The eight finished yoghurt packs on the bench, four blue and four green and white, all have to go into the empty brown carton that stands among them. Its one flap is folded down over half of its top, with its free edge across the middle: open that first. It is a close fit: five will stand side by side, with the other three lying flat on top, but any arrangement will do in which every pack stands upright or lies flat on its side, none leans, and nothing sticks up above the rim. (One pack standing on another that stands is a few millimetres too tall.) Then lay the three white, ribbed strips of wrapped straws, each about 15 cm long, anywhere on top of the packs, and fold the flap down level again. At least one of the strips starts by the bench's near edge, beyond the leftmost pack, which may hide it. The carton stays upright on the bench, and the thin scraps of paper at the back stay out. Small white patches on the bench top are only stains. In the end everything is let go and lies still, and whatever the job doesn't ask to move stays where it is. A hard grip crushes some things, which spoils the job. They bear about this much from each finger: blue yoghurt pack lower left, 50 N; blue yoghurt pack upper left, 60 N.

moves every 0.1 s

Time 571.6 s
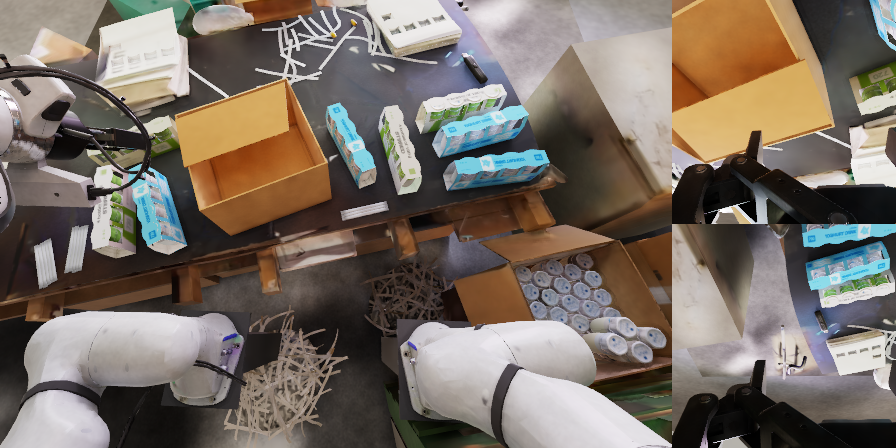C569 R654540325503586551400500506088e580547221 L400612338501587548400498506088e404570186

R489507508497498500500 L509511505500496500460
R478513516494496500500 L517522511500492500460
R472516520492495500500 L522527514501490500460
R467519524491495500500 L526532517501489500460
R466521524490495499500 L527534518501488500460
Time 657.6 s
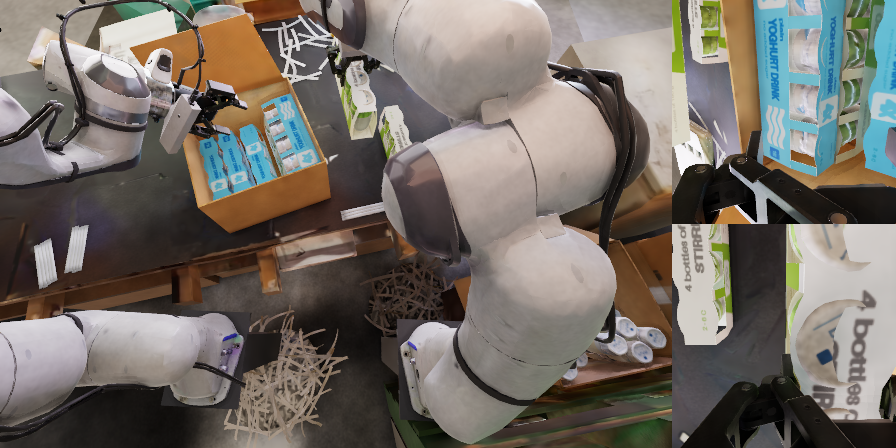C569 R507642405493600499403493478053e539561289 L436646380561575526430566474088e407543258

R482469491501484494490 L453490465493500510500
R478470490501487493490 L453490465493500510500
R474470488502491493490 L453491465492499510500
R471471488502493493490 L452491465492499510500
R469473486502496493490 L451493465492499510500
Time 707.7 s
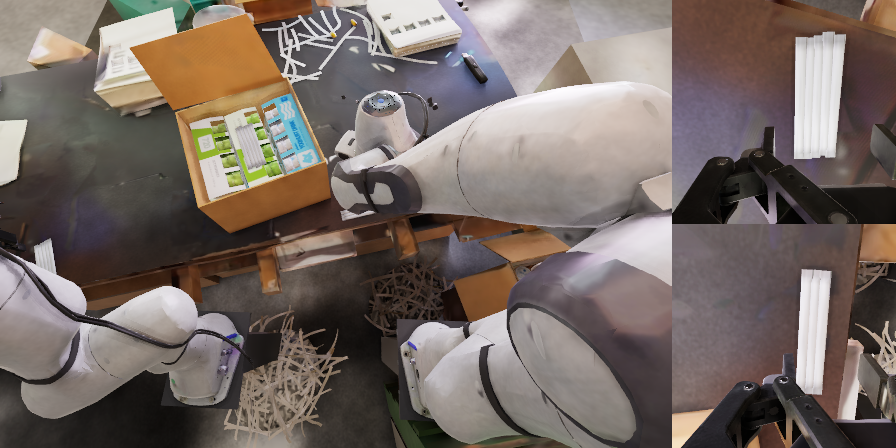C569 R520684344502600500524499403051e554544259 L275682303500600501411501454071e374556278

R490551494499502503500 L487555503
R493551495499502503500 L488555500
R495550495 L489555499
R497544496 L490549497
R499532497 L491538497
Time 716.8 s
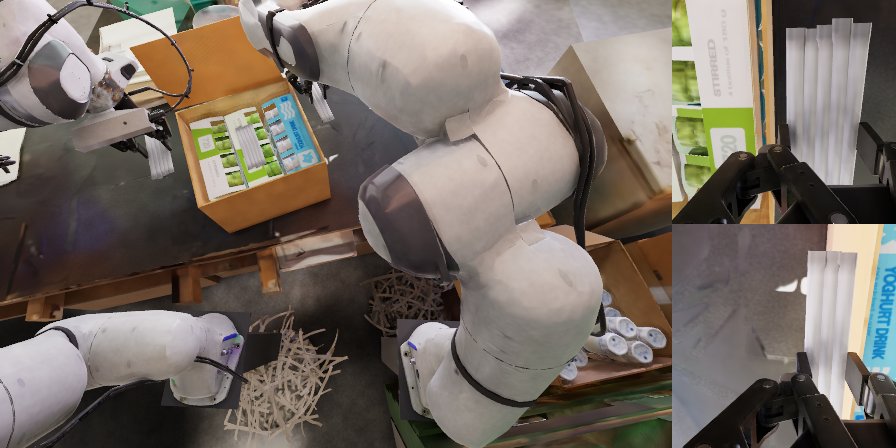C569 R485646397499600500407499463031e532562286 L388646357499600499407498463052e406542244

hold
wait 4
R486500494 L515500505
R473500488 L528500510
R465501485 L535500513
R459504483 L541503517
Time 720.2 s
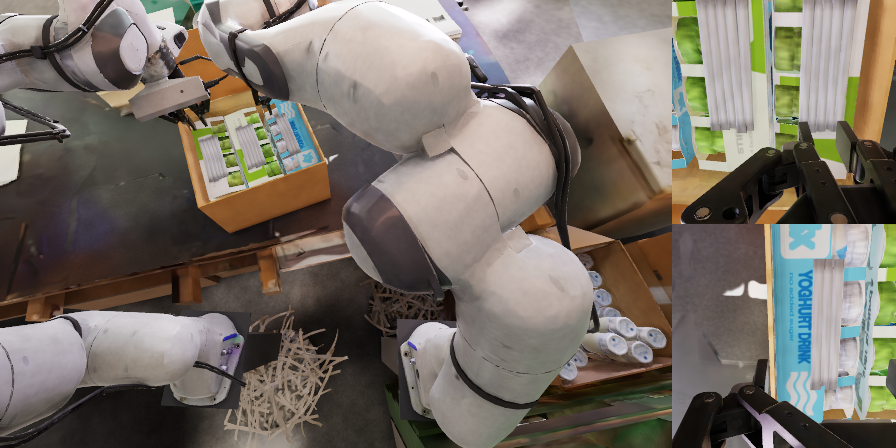C569 R467646388496600500406496465086e528562284 L413642375499600504408501462016e409543256

R531488510500497496500 L488468521503502504477
R534487509500497496500 L486465525503502504491
R538485509500496496500 L484462529503502505500
R540484508500496496500 L484462532503502506500
R540484506500496496500 L484465534503502506500
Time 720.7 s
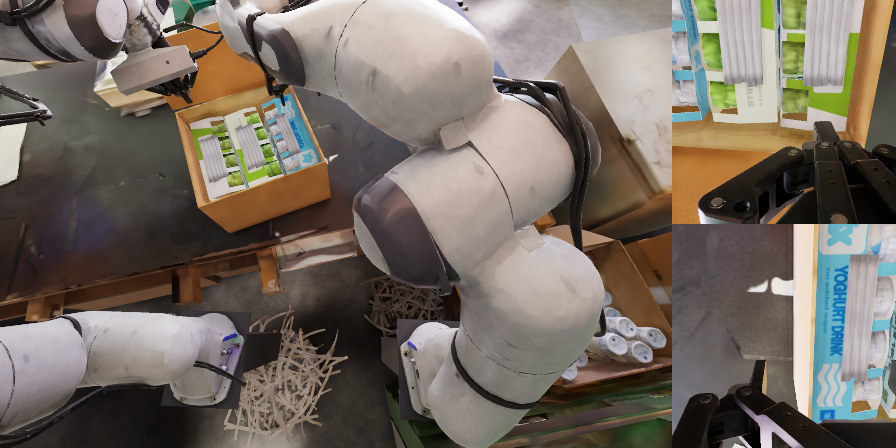C569 R477643392496600500406497465088e531561285 L411629384498599512408502462000e409543257

R540485505499496496500 L484467536503502506500
R541485505499496496500 L483467537503501506500
R539485504499497497500 L483469536503501506500
R543484506500497497500 L482471539503501506500
R546483506500496497500 L481473541502501506500
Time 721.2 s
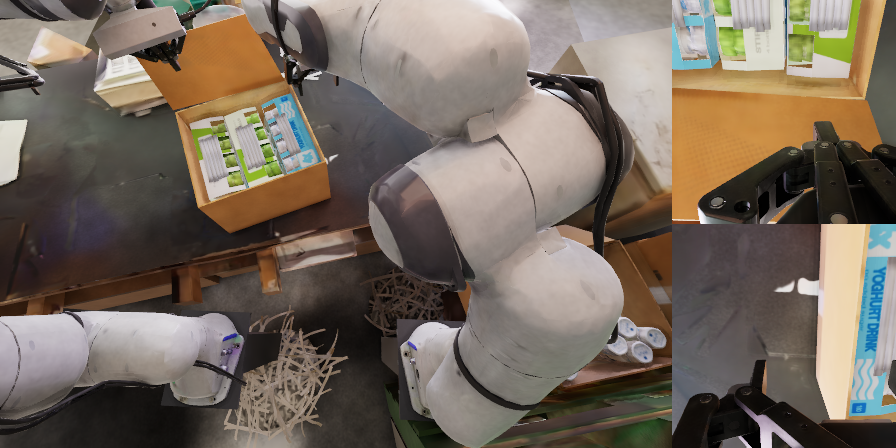C569 R488639396496600500406497466088e535560284 L408617396495598520408503462000e409544263

R549482506499496497500 L480475544502501506500
R541485503499496496500 L482482536501501505500
R533488501499497497500 L481487539499501505500
R525490500499497497500 L479491542498501505500
R522491500499496496500 L477492547498502504500
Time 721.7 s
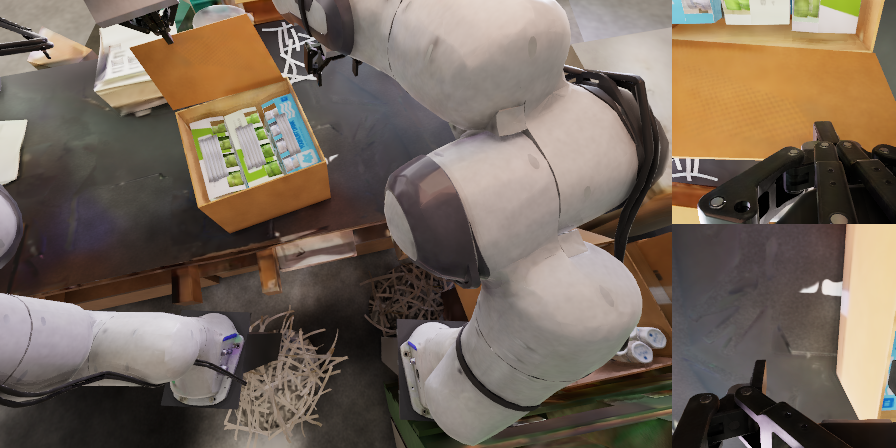C569 R499635399496600500406497466088e539558284 L405611409493597523408503462000e408547273

R518493499499496496500 L475497551498502504500
R515493498499496497500 L475502553498501504500
R512494498499496497500 L477505552497501503500
R511494497499497497500 L482515541497501503500
R511494497499497497500 L486522529498501503500
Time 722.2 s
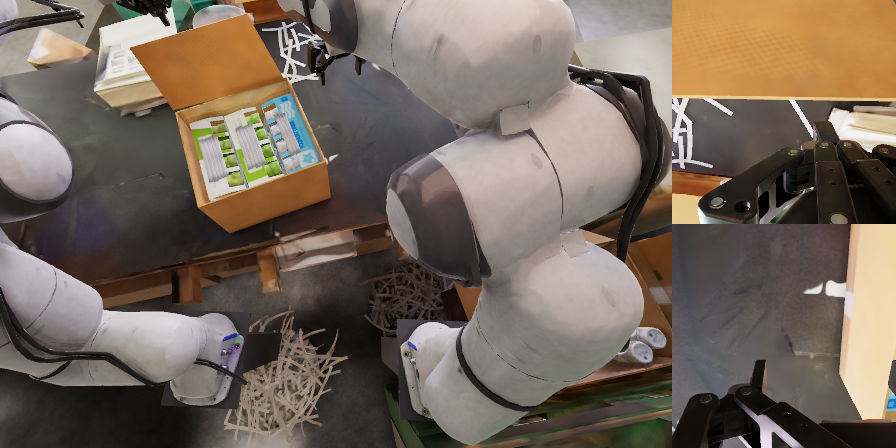C569 R501635399497600500406497465088e539558284 L399612425492597523408501462000e408553289

R511494497499497497500 L490525518498501502500
R509494498500497497500 L491522511
R507495500500498497500 L491516508
R503498500 L491510506
L492508503
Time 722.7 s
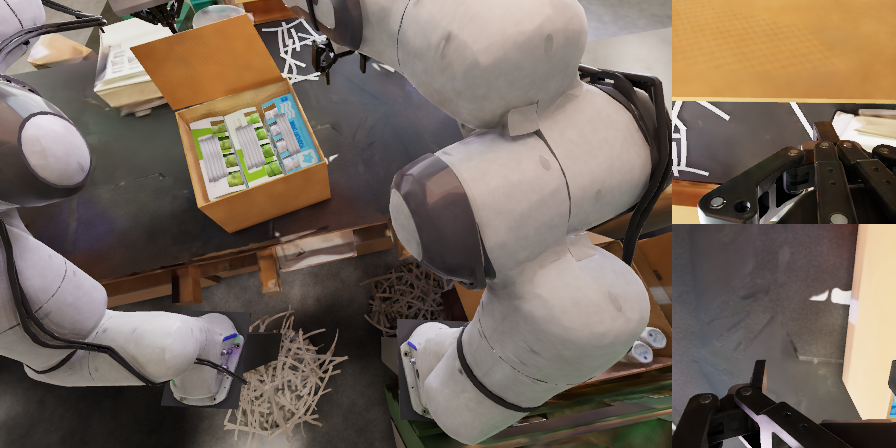C569 R504633398499600499407498463088e540557284 L398621429492597521408500462000e407557294

R499501502 L493508501
R498501502 L493509500
R498501502 L493511499
R498501502 L493512499
R499501502 L493511499
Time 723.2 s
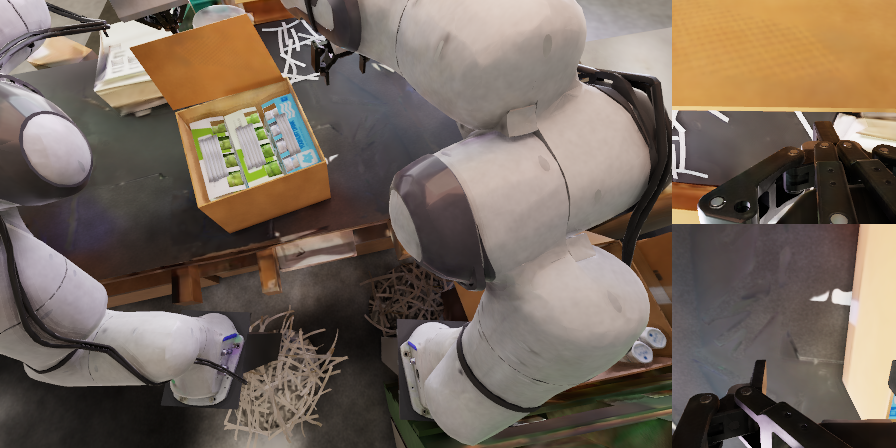C569 R503633398499600499407499462088e539557283 L398625430492597521408500462000e407557295

R500501503 L493508499
R500501503 L493504499
R500501503 L493502499
R500501502 L493501499
R499501502 L493501499
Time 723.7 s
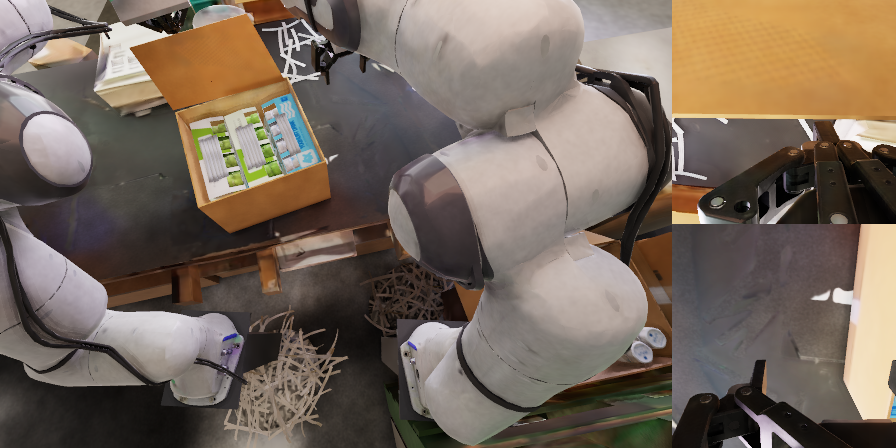C569 R503633398499600499407499462088e539557284 L398626430492597521408500462000e407557295

L494501499
L496501500
hold
hold
hold
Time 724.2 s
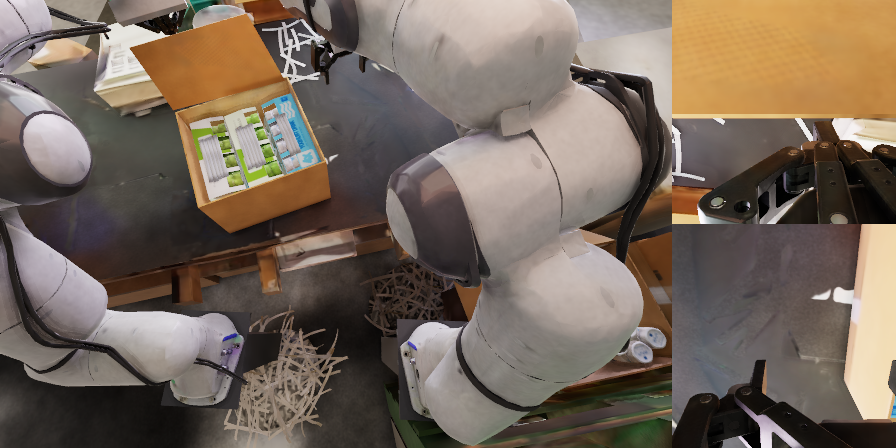C569 R503634399500600499407499462088e539558284 L396626429491597521407500462000e407557295

hold
hold
hold
hold
hold
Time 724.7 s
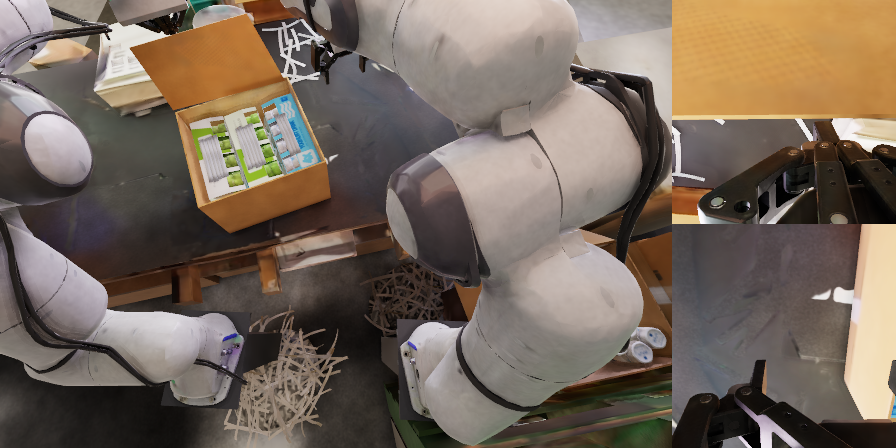C569 R503634399500600499407499462088e539558284 L397626429490597521407499463000e407557294

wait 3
L507499486499500500500
L513499473
L516498464498500500500
L518494453492500497500
L519490445486499495500
L520489441484498493500
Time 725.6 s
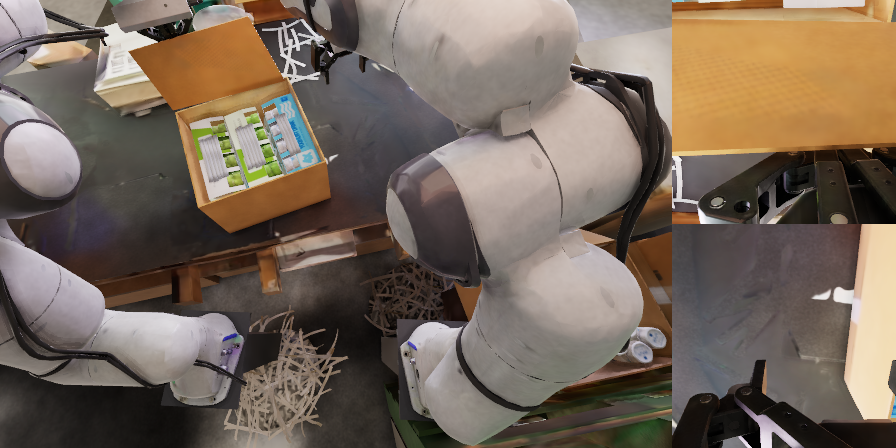C569 R503634399500600499407499463088e539558284 L401627419491599512407496465000e408554290

L523490442485498492500
L526491444487498492500
L527496444491499493500
L528500443495499494500
L528503442497499495500
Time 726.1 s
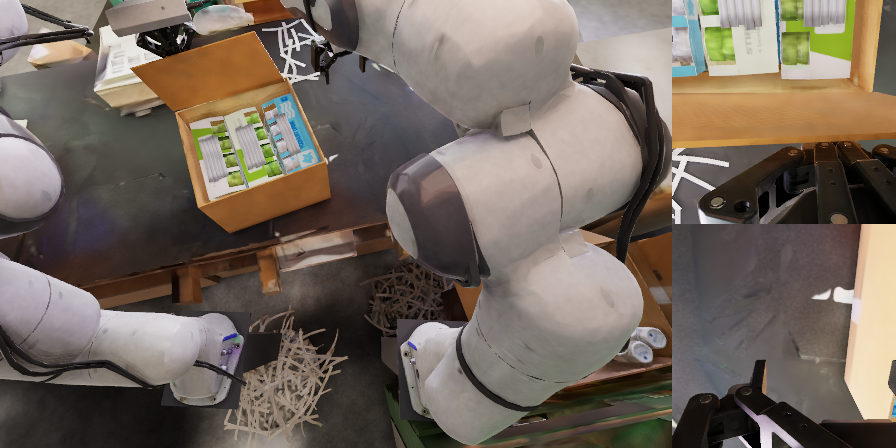C569 R503634399500600499407499463088e539558284 L407626403495600499406495465000e409550283

L527510442499498496500
L526516445500498496500
L524521447501498497500
L522528451501498497500
L521531455501498497500
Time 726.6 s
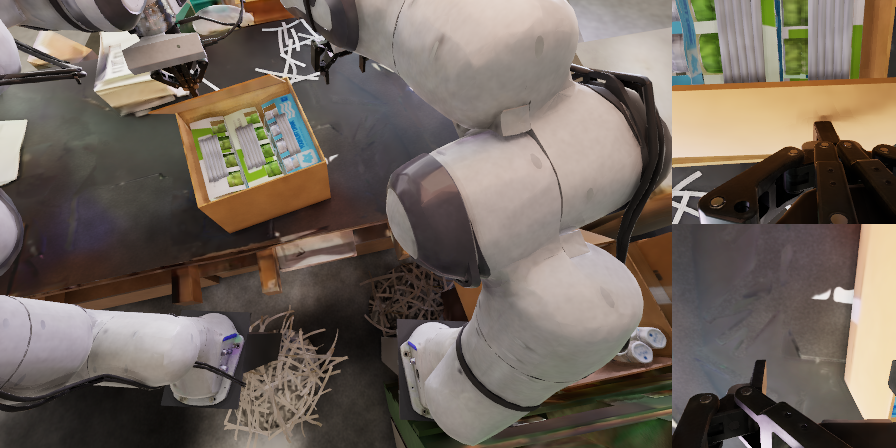C569 R503634399500600499407499463088e539558284 L413635388496600498406495466000e410545271

L519533458500497497500
L517535464500497497500
L515537469501497497500
L513527476501497497500
L511522481501497497500
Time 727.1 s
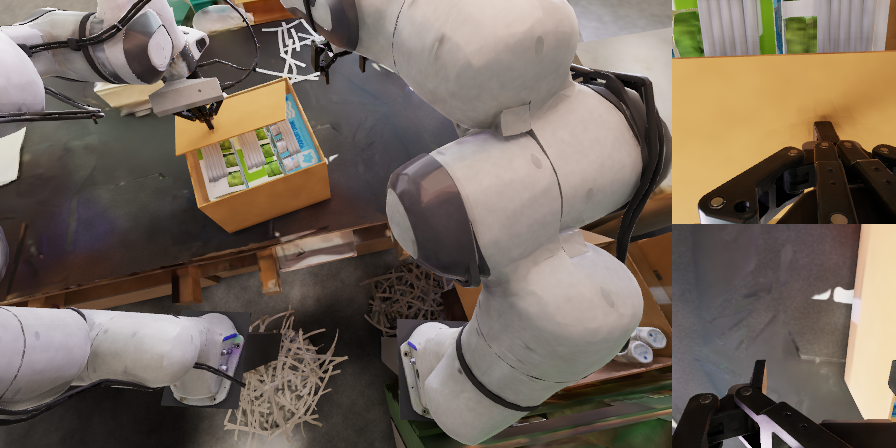C569 R503634399500600499407499463088e539558284 L416649379496600498406496466000e410544266

L510516485501497497500
L509515488501497497500
L509517489501497497500
L510515491501497497500
L500500500500500500500
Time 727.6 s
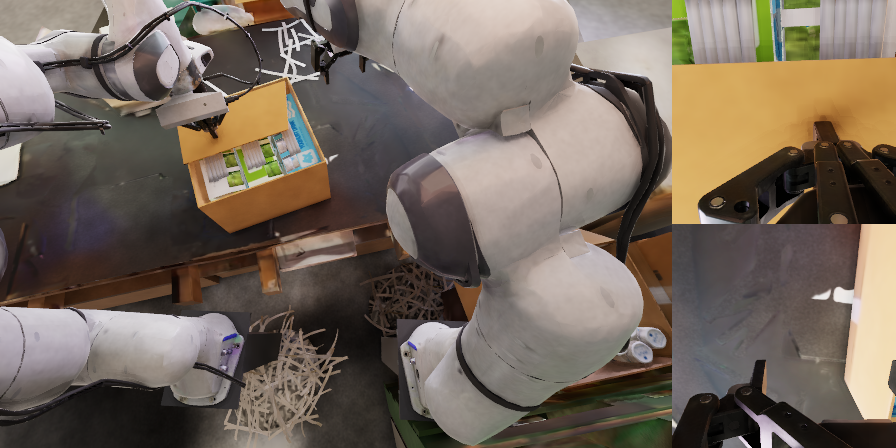C569 R503634399500600499407499463088e539558284 L416655377496600499406496466000e410544266

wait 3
L500486500
L500473500500499499500
L493453492500498498540
L487436483500497497540
L480438472500498497540
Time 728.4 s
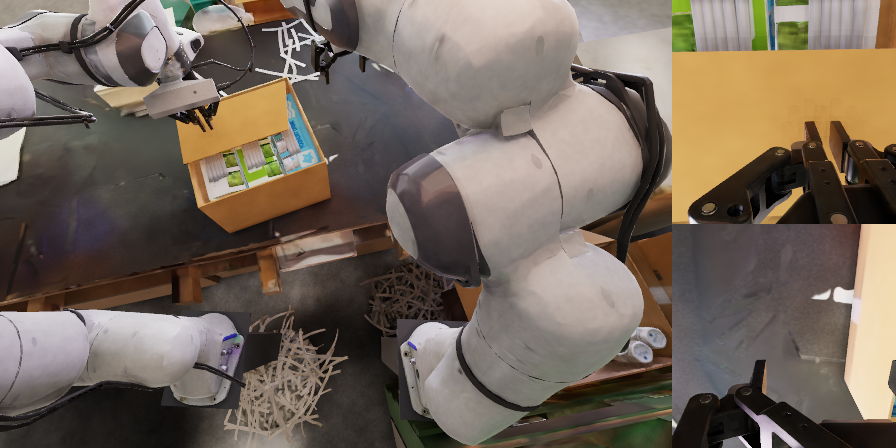C569 R503633399500600499407499463088e539558284 L414648377496600498407496464014e409544264

L477446464500499497540
L475458460500500497540
L483474467500500497540
L483479466500500498539
L482480464500501498528
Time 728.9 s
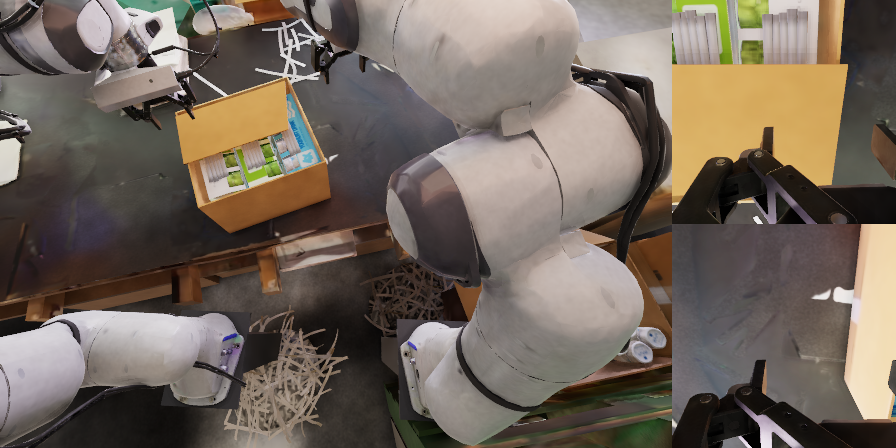C569 R503633398500600499407499463088e539558284 L405634368497600499407497463072e407542251

L480479463500501498516
L483480467
L485481470
L487483472
L489485475
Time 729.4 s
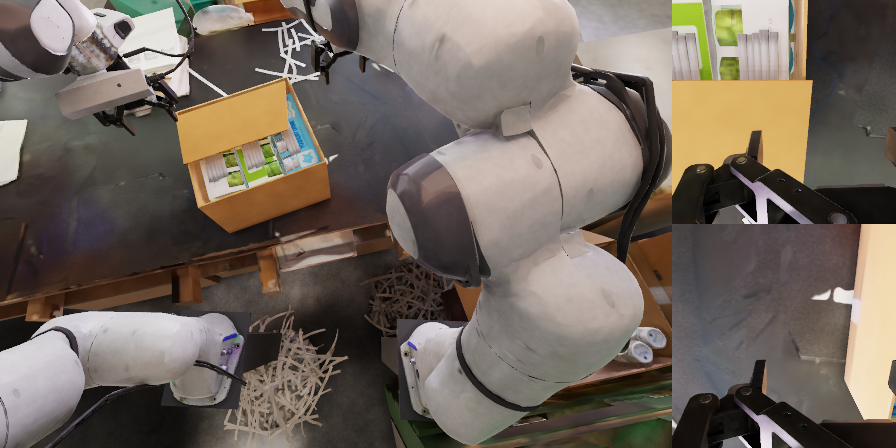C569 R503633398500600499407499463088e539558284 L398628360499600498407498463088e406542242

L489487477
L491488479
L492489481
L493490482
L493490482
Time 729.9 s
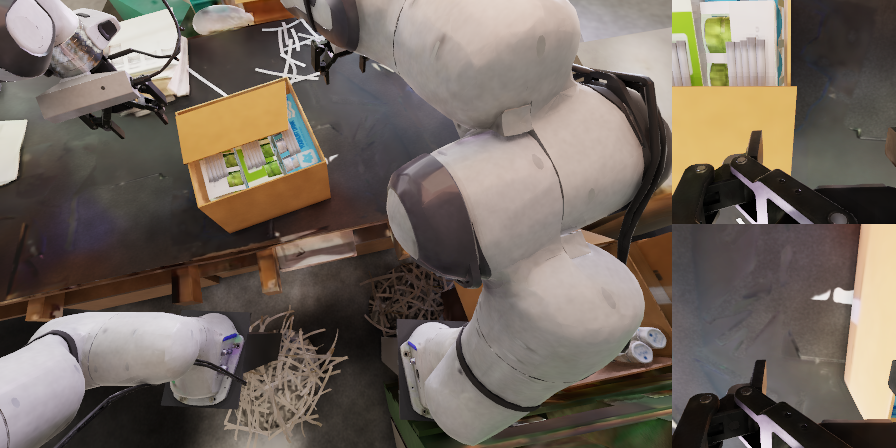C569 R503633398500600499407499463088e539558284 L395626356499600498407499463088e406543238

L494490482
L495490484
L496491485
L498492487
L498493488
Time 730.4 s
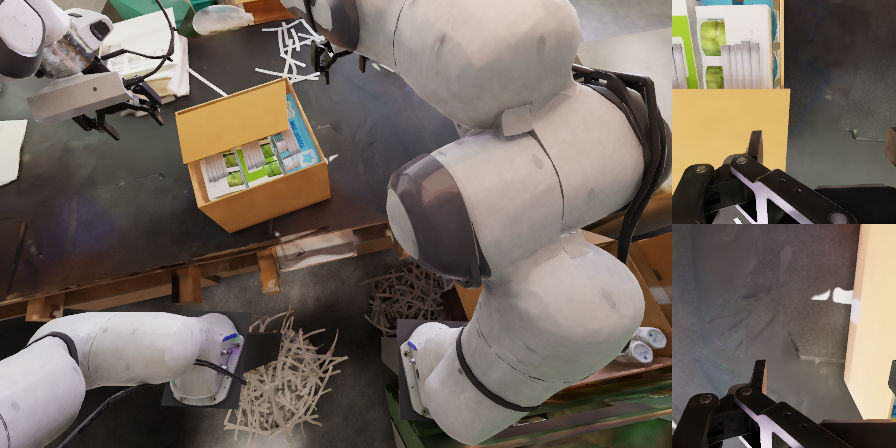C569 R503633398500600499407499463088e539558284 L394625355499600498407499463088e406543236

L499494488
L499494488
L499494490
L500495493
L501498496
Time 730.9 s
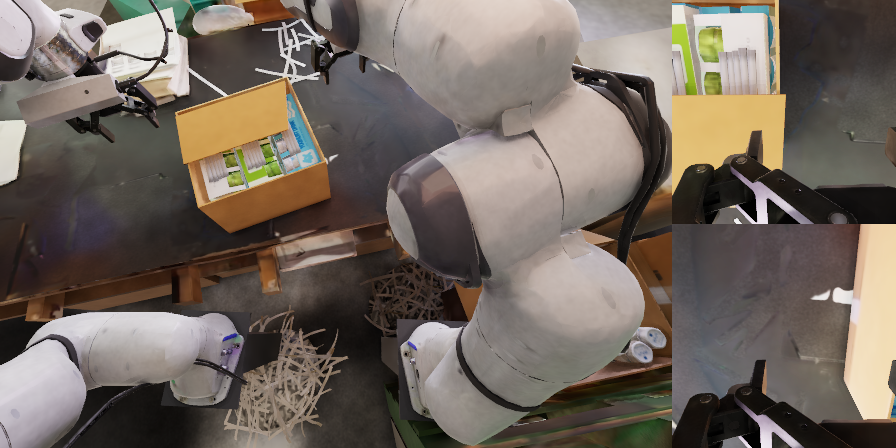C569 R503633398500600499407499463088e539558284 L393623352500600499407499463088e406543233

hold
L501501501
L500501503
L499501503
L499501503
L499501503
L500501503
L500501503
L500501503
L500501503
L500501503
L500501503
L500500503
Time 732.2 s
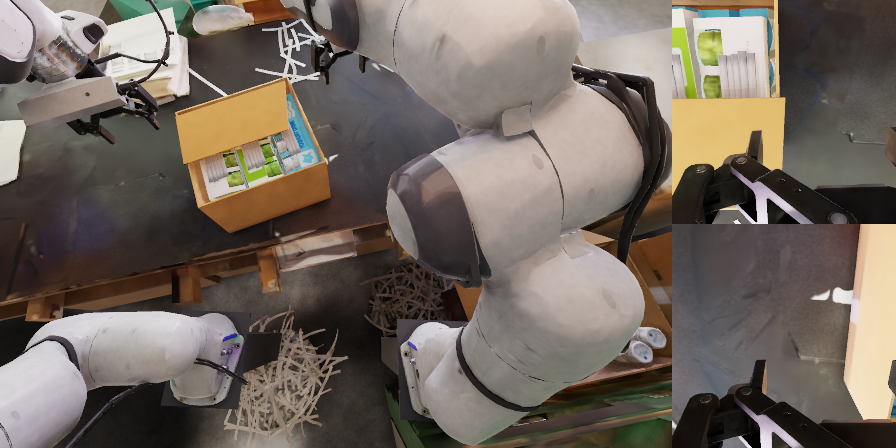C569 R503633398499600499407499463088e539558284 L393623351499600499407499464088e407544232

L500500503
L500499503
L500499503
L500499502
hold
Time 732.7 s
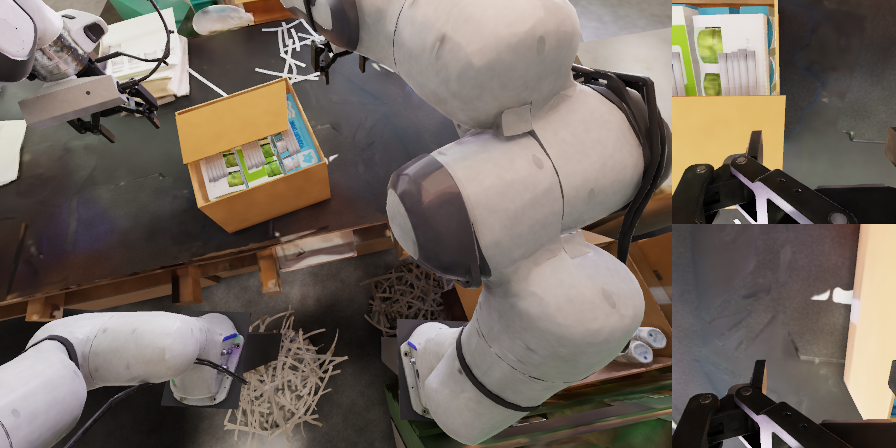C569 R503633398499600499407499463088e539558284 L393623352499600499407499464088e407544233

hold
hold
hold
hold
hold
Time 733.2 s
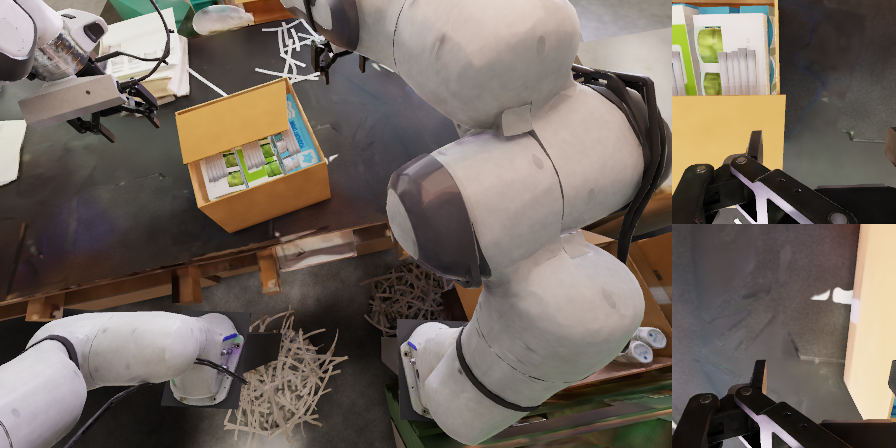C569 R503633398499600499407499463088e539558284 L393623352499600499407499464088e407543233

done
